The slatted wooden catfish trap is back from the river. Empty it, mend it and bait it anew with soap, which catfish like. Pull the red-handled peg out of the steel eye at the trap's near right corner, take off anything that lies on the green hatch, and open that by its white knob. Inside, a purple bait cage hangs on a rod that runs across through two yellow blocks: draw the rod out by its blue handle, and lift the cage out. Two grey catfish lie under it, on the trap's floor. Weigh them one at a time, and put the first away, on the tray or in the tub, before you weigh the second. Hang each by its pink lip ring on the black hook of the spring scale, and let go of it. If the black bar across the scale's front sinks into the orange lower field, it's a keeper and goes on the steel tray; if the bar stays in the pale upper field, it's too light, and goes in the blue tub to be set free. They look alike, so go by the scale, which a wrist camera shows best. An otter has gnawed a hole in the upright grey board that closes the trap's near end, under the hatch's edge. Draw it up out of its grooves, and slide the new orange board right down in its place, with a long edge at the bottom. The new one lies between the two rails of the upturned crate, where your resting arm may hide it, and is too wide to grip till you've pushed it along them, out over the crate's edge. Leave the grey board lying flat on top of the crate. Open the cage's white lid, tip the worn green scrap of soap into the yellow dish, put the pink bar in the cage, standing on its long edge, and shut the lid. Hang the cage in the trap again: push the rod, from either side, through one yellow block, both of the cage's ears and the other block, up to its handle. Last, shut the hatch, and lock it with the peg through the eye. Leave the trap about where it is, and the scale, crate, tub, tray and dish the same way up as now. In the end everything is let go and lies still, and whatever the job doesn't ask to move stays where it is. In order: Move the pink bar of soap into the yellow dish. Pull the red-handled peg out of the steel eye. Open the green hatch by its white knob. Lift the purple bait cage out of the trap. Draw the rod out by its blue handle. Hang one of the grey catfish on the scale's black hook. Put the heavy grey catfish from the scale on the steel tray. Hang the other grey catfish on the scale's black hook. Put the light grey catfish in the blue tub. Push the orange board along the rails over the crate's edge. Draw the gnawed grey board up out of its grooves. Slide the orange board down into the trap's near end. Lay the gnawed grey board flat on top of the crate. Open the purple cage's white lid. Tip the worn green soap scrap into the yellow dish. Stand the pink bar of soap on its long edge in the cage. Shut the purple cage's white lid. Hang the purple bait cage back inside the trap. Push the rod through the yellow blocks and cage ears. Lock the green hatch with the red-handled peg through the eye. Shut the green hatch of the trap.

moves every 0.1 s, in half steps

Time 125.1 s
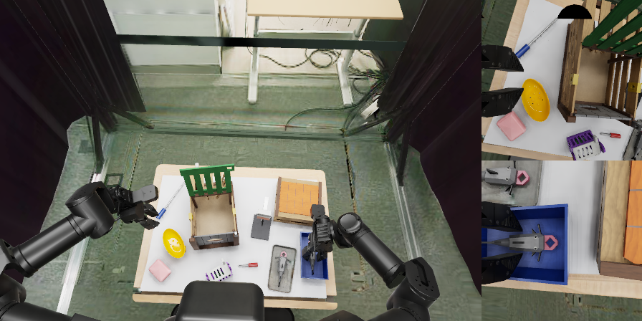C562 R571818307499598482600500494036e607716262 L423776334524597506522500402027e361692266

R502426507 L536498490500504500500
R502452511 L522498493
R492458527509500499500 L522498493
R484448537513502499500 L531496493499502502500
R482444542513502499500 L536496490
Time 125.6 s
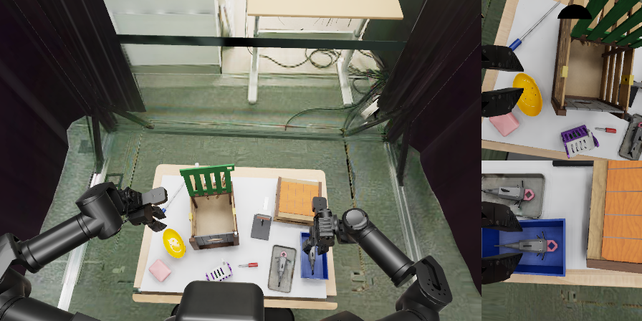C562 R570806310499599487600500494036e611711260 L429776332524597505520500402027e362692269

R480456550516502498492 L533496491
R472462560520502499492 L529496492499502502500
R468464565522502498493 L531496491
R479474543515502499500 L524498494
R479476543515500499494 L524498494
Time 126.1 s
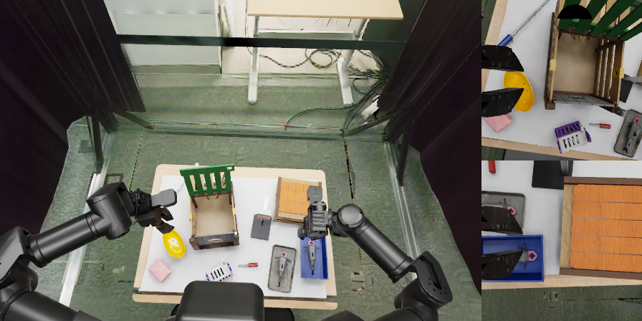C562 R564797324501600502600499491027e610710262 L437776330523597504519500402027e365693274

R479472559518502498494 L529498492502502501500
R471466568520502499500 L534498490499504502500
R483476545513502499500 L520498493
R489484545513500499494 L522498493
R493484564516502498494 L527498491502502501500
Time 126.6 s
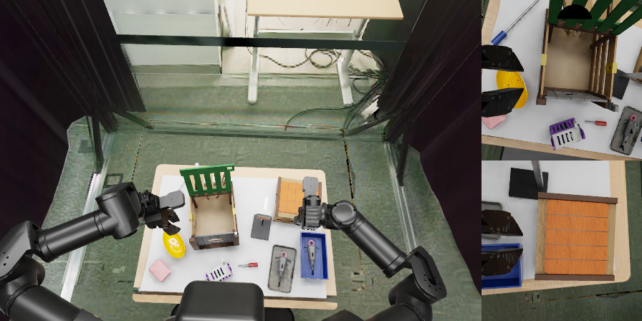C562 R560792337503599516599499490020e607712266 L443775328522598504518500402027e368694278

R489480573517502500500 L534498490
R496486576515502499493 L532498489499504502500
R505494577513502499494 L532498489
R505496577513502501500 L534498490
R503496546507502498500 L522500493
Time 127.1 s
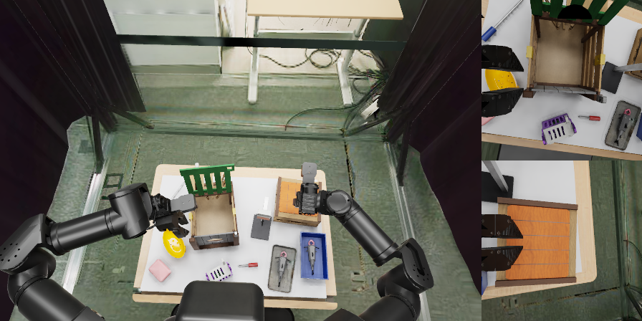C562 R559790355504596528599500488012e602714272 L451775326521598504516500401027e372696284

R505498547507502498500 L522500493
R508502563509500499500 L527500491499502502500
R512502573511502498500 L536500490
R508498550507502498500 L524500494
R505500547506502500494 L529506496499502502500
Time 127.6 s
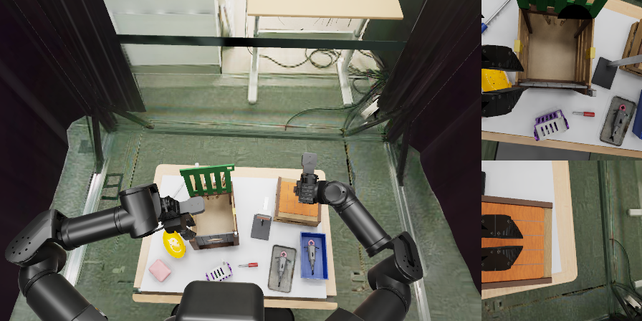C562 R561791368505594534599500487012e598714277 L457775324520598503515500401027e376698288

R510502564509502499494 L542512497
R511502566510502497500 L550512494499504502500e539504537
R505500547507500498500 L532510495e527490525
R505512532504500500496 L529508503
R505522526 L532512502499502502500
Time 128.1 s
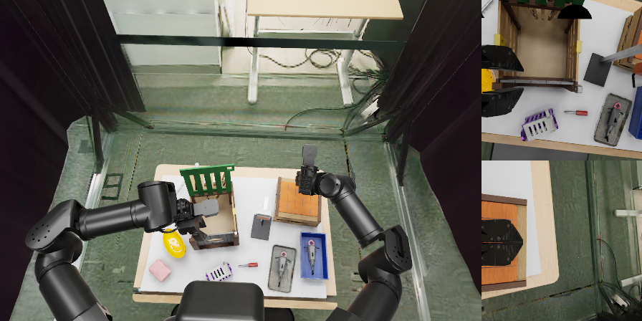C562 R563793381506591541599500487000e592714283 L467778323518598503513501401027e385699296

R503524520 L531512497
R502518518 L522510498
R503514514 L518508498e518482515
R504510512 L516506498499502502500e515472517
R502508511 L510504506
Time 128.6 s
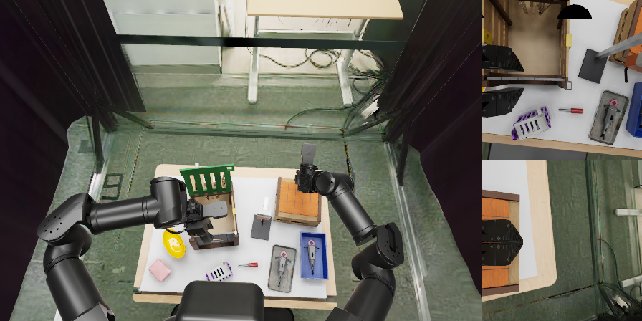C562 R563798385506591541599500487000e588714286 L472780323518598502511500401027e390698300

R502508511 L514504501
R502510511 L513506499
R502508511 L511506498e511476511
R502502507 L507504498e505474508
Re499508497 L497500507
